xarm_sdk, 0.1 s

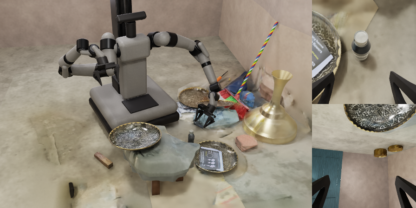R 275 -259 541, 78 -3 -63, 2 100 -2, 89. L 372 278 141, 12 -70 -71, -99 -17 1, 77. Camera 1642 -719 1373, -73 39 -56, 47 88 0
right.set_servo_cartesian([274.8, -259.0, 540.9, -178.3, 51.2, 179.9])
right.set_gripper_position(843)
left.set_servo_cartesian([371.9, 278.3, 140.7, 179.5, -45.1, -79.9])
left.set_gripper_position(725)

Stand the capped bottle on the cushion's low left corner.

left.set_servo_cartesian([376.3, 266.9, 128.9, 179.5, -45.2, -82.4])
left.set_gripper_position(670)
